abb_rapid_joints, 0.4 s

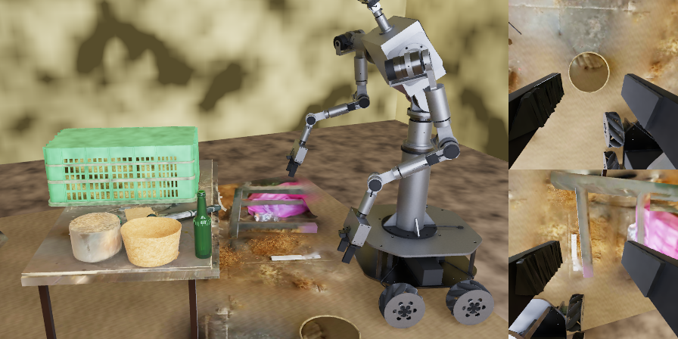R joints 117 -89 -59 -79 11 52 -10, 529 -412 -47, 34 0 -94, 0 -100 0, 72. L joints 70 102 -101 -81 12 43 -17, 445 433 -67, 32 -2 -95, -2 -100 2, 72. Base. Camera 909 2103 890, -7 -94 -34, -100 7 0
T_ROB_R: MoveAbsJ [117.3,-89.3,-58.5,-78.7,11.5,51.8,-9.9], vmax, fine, tool0;
T_ROB_R: g_MoveTo 72.0;
T_ROB_L: MoveAbsJ [70.4,101.9,-100.6,-81.0,11.7,43.3,-16.8], vmax, fine, tool0;
T_ROB_L: g_MoveTo 72.0;
Set_base [0.0,0.0,0.0];

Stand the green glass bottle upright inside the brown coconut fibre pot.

Set_base [18.6,-0.3,-2.3];
